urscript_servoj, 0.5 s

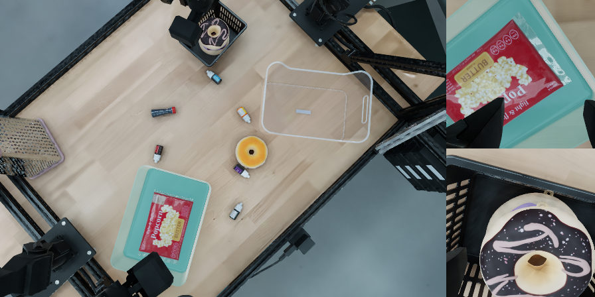R joints -30 102 74 -63 0 38, 165 -192 94, -2 -4 -100, 34 -94 3, 79. L joints -46 78 67 -74 0 50, -171 294 173, -7 -5 -100, 11 99 -6, 41. Camera -127 25 699, 6 -6 -100, -68 -73 1
servoj([-0.5244, 1.7878, 1.2972, -1.1080, 0.0062, 0.6627]) # right
rq_move(2) # right
servoj([-0.7996, 1.3584, 1.1689, -1.2893, 0.0028, 0.8713]) # left
rq_move(124) # left

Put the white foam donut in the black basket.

servoj([-0.5243, 1.7691, 1.3651, -1.1924, 0.0062, 0.6626]) # right
rq_move(0) # right
rq_move(122) # left
